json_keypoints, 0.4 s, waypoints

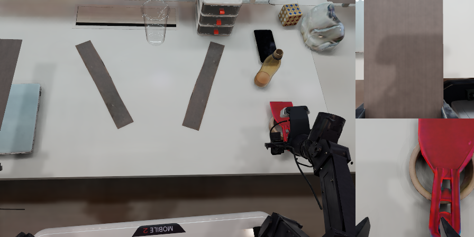R 268 -383 77, 52 1 -86, 3 -100 0, 61. L 212 408 174, 44 0 -90, -4 -100 -2, 64. Camera -3 10 859, 41 -10 -91, -8 -99 7
{"right": {"points": [206.3, -384.8, 179.7, 267.3, -342.7, 77.1, 269.6, -423.4, 77.1]}, "left": {"points": [158.3, 408.6, 281.7, 209.7, 366.3, 173.4, 213.4, 450.6, 175.0]}}

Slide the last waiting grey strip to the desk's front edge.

{"right": {"points": [240.6, -275.5, 181.9, 292.7, -224.6, 76.6, 302.6, -313.4, 76.5]}, "left": {"points": [158.3, 408.6, 281.9, 210.2, 373.6, 173.7, 213.2, 443.2, 175.0]}}
